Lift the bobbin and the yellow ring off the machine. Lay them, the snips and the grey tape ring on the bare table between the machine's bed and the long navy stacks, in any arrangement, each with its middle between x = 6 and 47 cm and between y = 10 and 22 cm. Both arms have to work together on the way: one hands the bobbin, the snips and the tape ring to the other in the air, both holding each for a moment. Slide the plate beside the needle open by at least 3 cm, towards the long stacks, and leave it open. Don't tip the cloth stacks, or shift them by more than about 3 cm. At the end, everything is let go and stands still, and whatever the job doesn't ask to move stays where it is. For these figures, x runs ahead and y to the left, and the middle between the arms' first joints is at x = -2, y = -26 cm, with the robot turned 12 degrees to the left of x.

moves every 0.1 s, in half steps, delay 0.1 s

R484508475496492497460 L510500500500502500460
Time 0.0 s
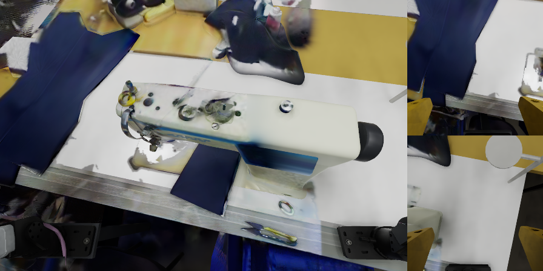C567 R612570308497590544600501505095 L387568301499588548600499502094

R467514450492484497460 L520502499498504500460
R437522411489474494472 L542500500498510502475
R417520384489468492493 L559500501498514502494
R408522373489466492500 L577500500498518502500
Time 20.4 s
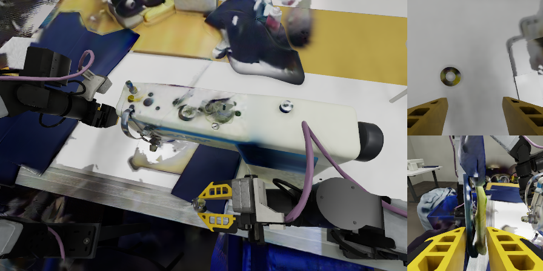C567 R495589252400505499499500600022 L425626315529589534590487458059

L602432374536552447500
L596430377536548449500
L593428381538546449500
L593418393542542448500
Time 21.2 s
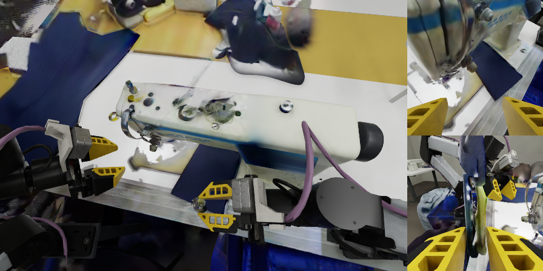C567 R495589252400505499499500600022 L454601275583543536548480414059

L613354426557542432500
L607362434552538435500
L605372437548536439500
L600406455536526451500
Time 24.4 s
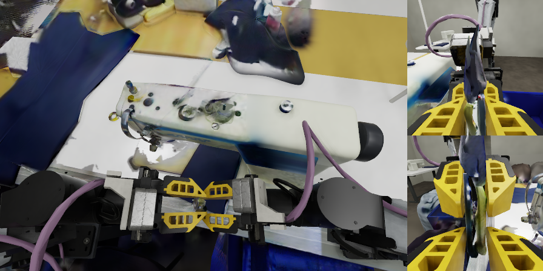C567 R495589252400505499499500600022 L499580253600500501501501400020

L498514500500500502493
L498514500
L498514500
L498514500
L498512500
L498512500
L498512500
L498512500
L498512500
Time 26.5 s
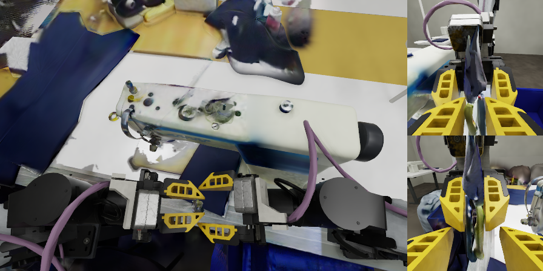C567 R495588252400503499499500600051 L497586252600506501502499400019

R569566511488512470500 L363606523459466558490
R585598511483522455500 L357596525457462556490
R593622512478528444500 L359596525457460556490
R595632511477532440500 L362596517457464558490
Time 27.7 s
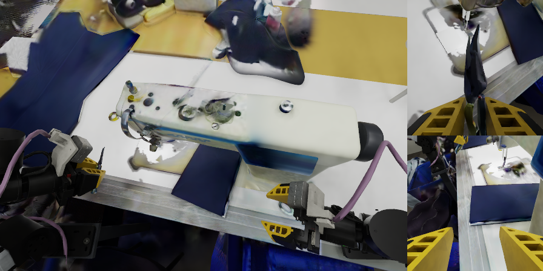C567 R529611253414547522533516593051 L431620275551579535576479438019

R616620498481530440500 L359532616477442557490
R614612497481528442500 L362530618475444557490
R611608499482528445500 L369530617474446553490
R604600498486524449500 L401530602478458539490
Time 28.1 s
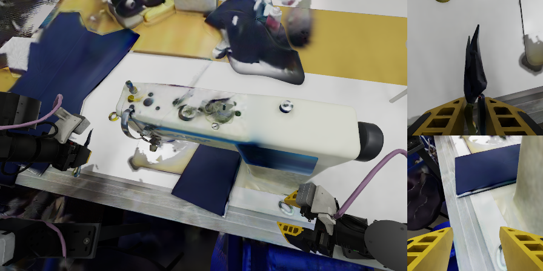C567 R540621252427563526547519586051 L410631290516596522594493466019

R598594497487520451500 L428536584478468527490
R585580497490516458500 L464542551480482513490
R575570499493514465500 L487542532479490503490
R559556499496508471500 L495532519484494500490
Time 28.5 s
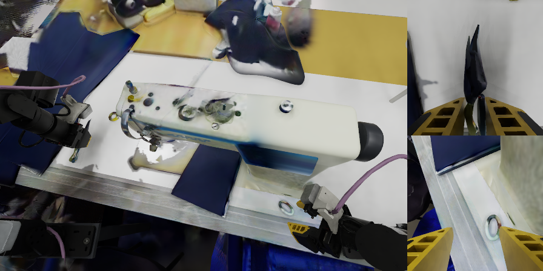C567 R549629251439575527557518580051 L401640300501600507598501479019

R548548501500504474500 L497524518488496500490
R540538502501502478500 L495506517496496501490
R536534502503502480500 L496496516
R536532502503502480500 L496494514
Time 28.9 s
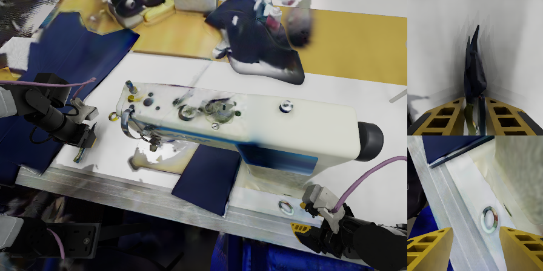C567 R551631251442577526560518578051 L401645301501600499598499479019

R536532502503500480500 L498494512
R532528503503500482500 L496494512
R522520503502500488500 L498494512
R512510502503500494500 L498494512
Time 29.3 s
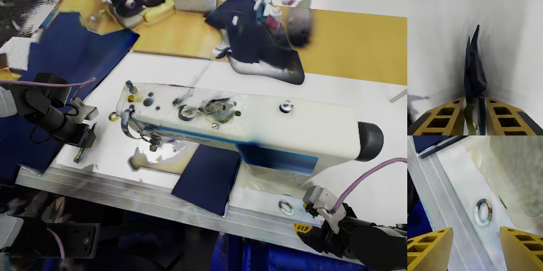C567 R554634251447580527561514578051 L401645301501600499598499479019

R506504503 L497494510
L497496504
hold
hold
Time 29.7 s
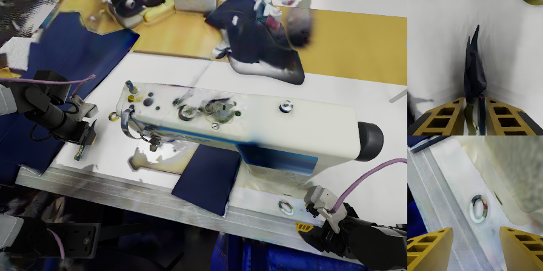C567 R556635251449581528562512578051 L401645303500600500598500481019

hold
hold
hold
hold
R475510506 L500498500500500500540
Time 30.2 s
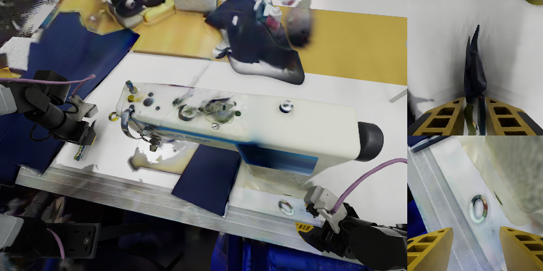C567 R556635251449581528561512578051 L401645303500600500598500481019

R451520513500498502500 L500496500500500500540
R461534516496502483500 L500492500502500498540
R476536514492504471500 L500488500504500499516
R474516508493504479500 L500482500506500499508
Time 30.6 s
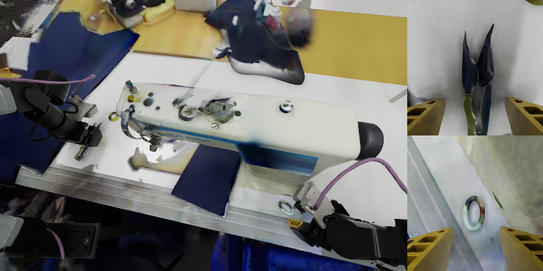C567 R555641253456585529563506578051 L400645303500600500598500481065

R465496507493502491500 L502476500510500500500
R473500504493502495500 L502470498512500500500
R479504503493502493500 L503468496512500500500
R484508500493502491500 L503472492510500500500
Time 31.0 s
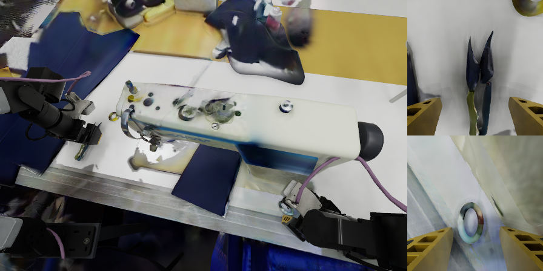C567 R553644255469591528565498576051 L400641304500600506598501482073

R491512495494500489500 L504476488508500499500
R499512494493500491500 L502486486
R505512493493500493500 L502494486
R509514493493500493500 L502500486
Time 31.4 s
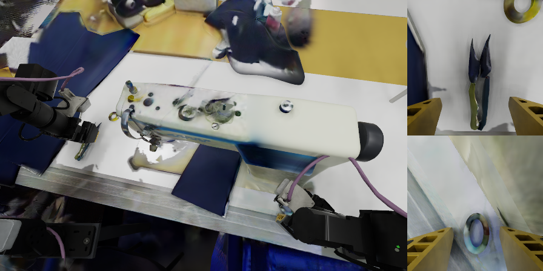C567 R550644256471591528565497576051 L400637304500599510598502482073

R509512491493500493500 L502500486
R509512491493500493500 L502500486
R511514492493500493500 L502500486
R511514492493500493500 L504500488
R511512492493500493500 L503498494
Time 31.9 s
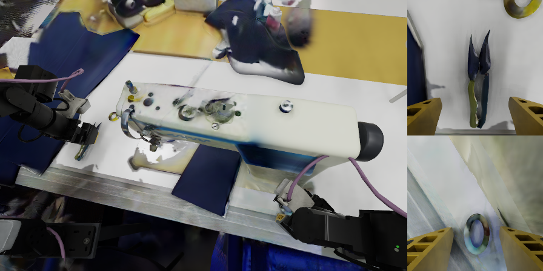C567 R550644256471591528565497576051 L400638303500600509598501482073

R511512492493500493500
R511512492493500493500
R511512492493500493500
R511512492493500493500
R511510492495500493468 L538486488509514481500
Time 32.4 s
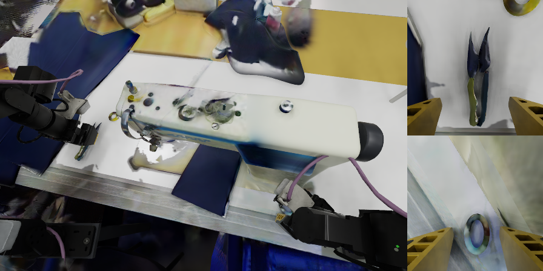C567 R550644256471591528565498576051 L400637302500600510598501482073

R511508492495500495468 L574468477518528462500
R513508494497500495483 L614438455533542446500
R513506494497500495493 L642414447545552434500
R508492485497498510494 L649404440549554433500
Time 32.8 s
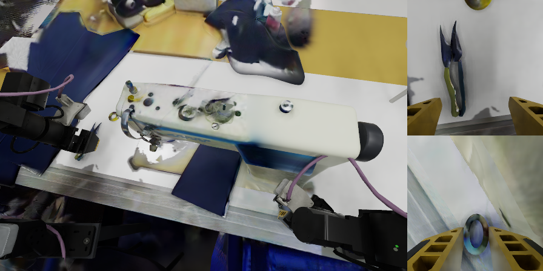C567 R549644255470591528565498576027 L407634297512598515596492475073

R505476479497496522494 L647400440551552433500
R483442469490502549490 L644396447552550435500
R449408462483510572490 L641392451554548436500
R402370465463528594504 L642380459559546434500
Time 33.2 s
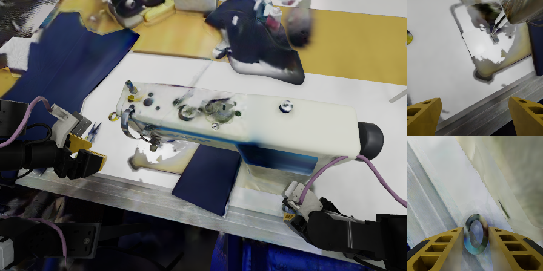C567 R550640253458587526565508576027 L430617284551579534578475442073

R369344470447542605500 L641368463563544433500
R354322478438548612490 L642356459568544429500
R343294482437548622490 L641342453572544424500
R347276493436548628504 L634338444570546424500
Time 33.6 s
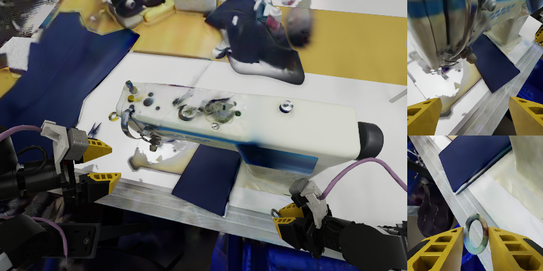C567 R535623249429567522565550558027 L452601273581548535550476417073

R357268506436548630500 L624336442570544424500
R371276525436548626500 L610350444564538429500
R381282534439546622490 L600364444557534432500
R395308538445542607490 L594394458545526446500
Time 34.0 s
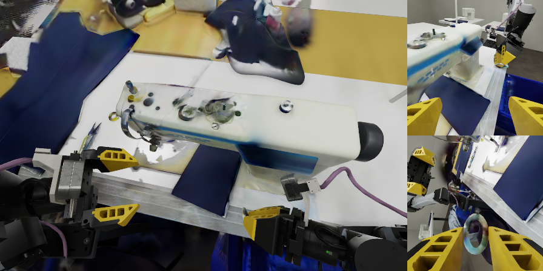C567 R515602249410534527540588525027 L471586260598514516518490402073

R405330538453536594504 L592414468535520455500
R425376527470524566500 L594436484525510467500
R443416514483514542490 L596446493518506476500
R469440505492508527490 L585446497515504480500
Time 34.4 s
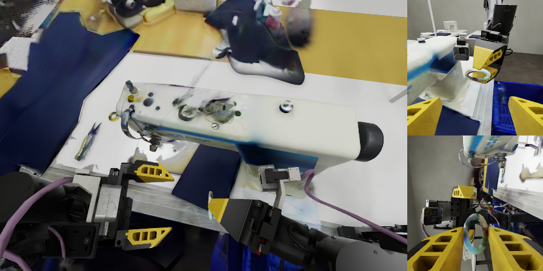C567 R499588254408511539513599503027 L487587253600507503503495400073

R484448502495504521504 L575450499511504483500
R492450499497502520500 L548456501510502485500
R494452497497502520490 L528458504510500485500
R494452497497502518490 L516454504511500483500
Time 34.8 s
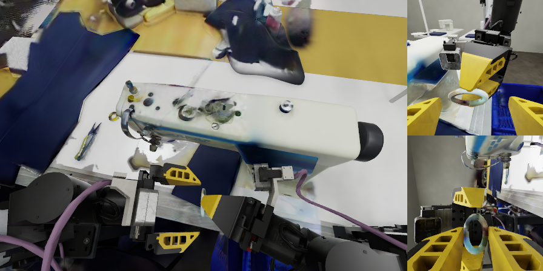C567 R497587255409509540510599501027 L496588252600508500501496400073

R494454497497502518504 L514454504511500483500
R494460497498500516500 L514454504511500483500
R498472500500500510500 L514456504510500485500
R500486500499500506490 L512462504508500487500
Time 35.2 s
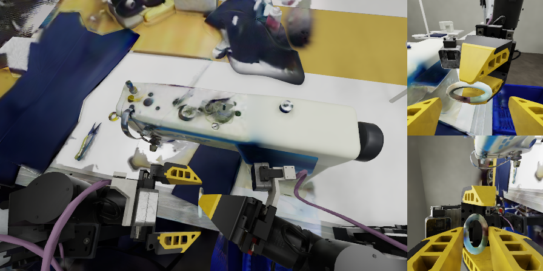C567 R496582255409503541504600500027 L497586252600506500501497400073

R500494500 L506474501505500491500
R500498500500500500504 L502490500
hold
hold
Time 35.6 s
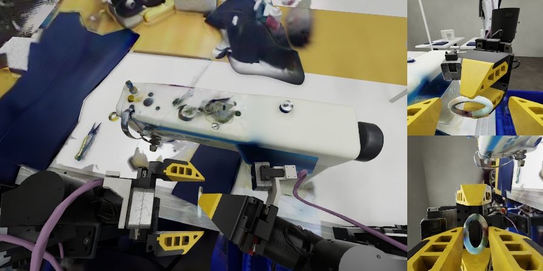C567 R496581255409502541502600500027 L498582253600500501501500400073

R500500500500500498490
hold
R500502500500500498504
R502504498
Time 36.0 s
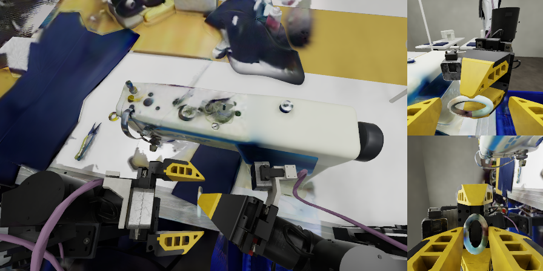C567 R496580255409501541501600500027 L498581253600500501501500400073

R502504498
R502504500500500498490
hold
R502502500500500500504
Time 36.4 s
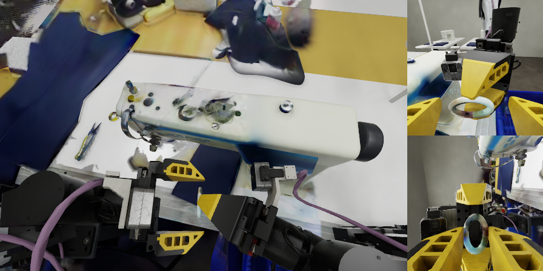C567 R496581254409502541502600500027 L498581253600500501501500400073

hold
hold
R502500500500500500490
hold
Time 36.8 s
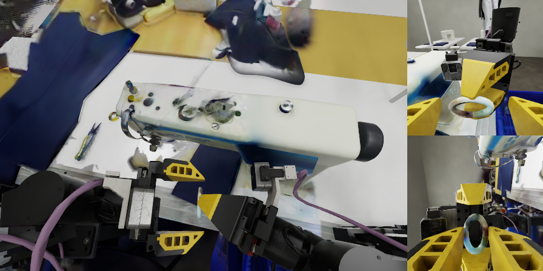C567 R496581254409502541502600500027 L498581253600500501501500400073

R500502500500500500504
R500504500
R500504500
R500504500500500498490 L501504504500500500463
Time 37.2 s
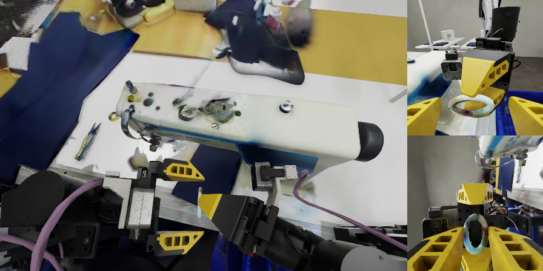C567 R496580254409502541502600500027 L498582253600500501501500400073

R500504500 L501504508500500502463
R500504500500500498504 L501504506500500500481
R500504502 L502502498500502500493
L502502498500502500493
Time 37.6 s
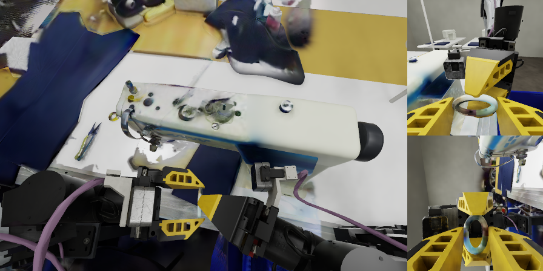C567 R496580254409502541502600500027 L498582253600500502502500400044

R500504502500500500490 L502502498500502500493
hold
R500504502500500500504
hold
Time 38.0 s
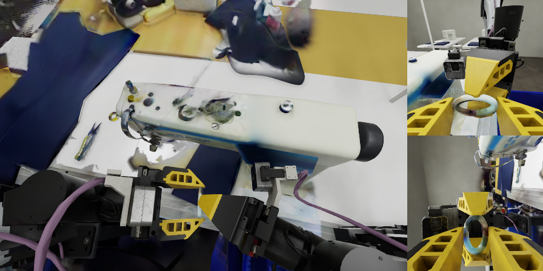C567 R496581254409502541502600500027 L498582254600500502502500400044

hold
R498500498500498500490
R498500498500498500520
R500500498500498500520
R515522492504492486514 L467534503489496517490
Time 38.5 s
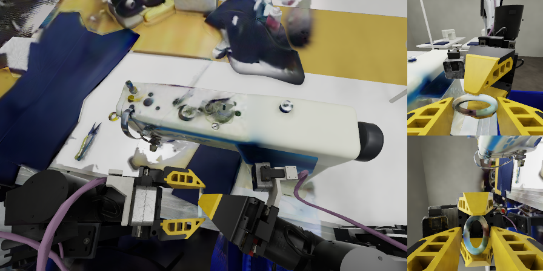C567 R496581254409502541502600500038 L499583253600501501501500400044

R532546487506486473500 L434568508481492531490
R550554489511476455500 L386606521468472552490
R559550497513468443500 L353638532457454568490
R555532509515466442500 L345642533453446572490
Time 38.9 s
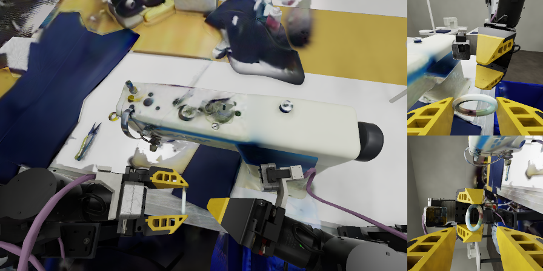C567 R501585254407511536513599503045 L489588255599513506507493400044

R549528510515462440500 L343644533452442574490
R541516510515460440500 L340646528450442575490
R541504512517460444500 L335644523450442575490
R547498513517458444500 L334630525453442572490
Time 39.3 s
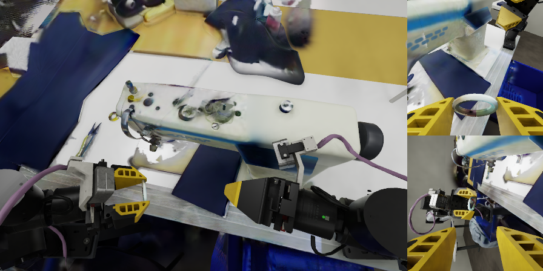C567 R508585260409532526536592513045 L467601260587541526536480409044

R552496514519458444500 L336606527455442566490
R556496517519458442500 L342586538462442563490
R558500519519458440500 L348574543467442560490
R559510523520460436500 L348574552471440560490
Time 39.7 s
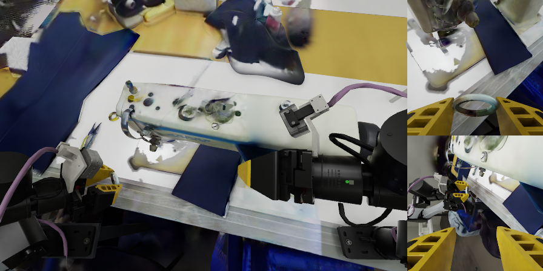C567 R514579267415550517553580528045 L444615268560570539570479431044

R565514526520460434500 L346576555470440562490
R573516527521458432500 L354576552469444558490
R578514530521456430500 L365572548467448554490
R586516535522454424500 L411562527464466539490
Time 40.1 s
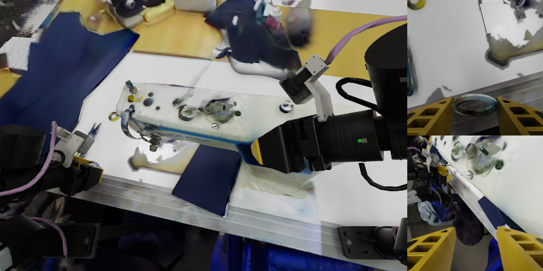C567 R521577276431571513568558546045 L421628278522591536593492464044

R591516540522454420500 L451552515464482527490
R592512548525456419500 L479542507467494517490
R590508556525458417500 L489536504472498512490
R574504556523466429500 L490528500476498510490
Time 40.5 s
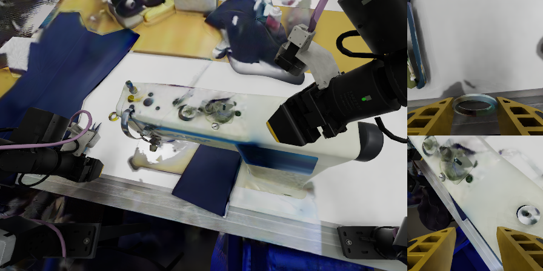C567 R527577285451586512571532563045 L414638280506598516597498474044

R561502554519472440500 L490522497480498509490
R539502538512484459500 L490516497485500508490
R518496529508492477500 L489514494485500508490
R514498512504498486500 L489510492489500506490
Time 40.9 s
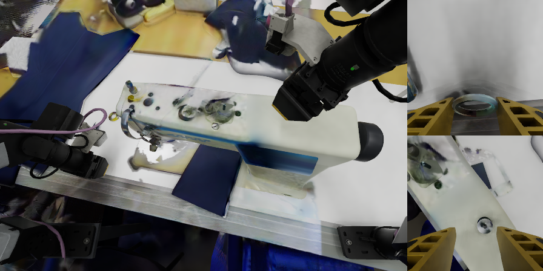C567 R532575297473594519566504575045 L414644281503600504597498475044

R516500502502500490500 L489504492493498505490
R516502498499502492500 L487498490495498505490
R517502496497502493500 L487498490497498506490
R515502496497502493500 L487498490495498505490
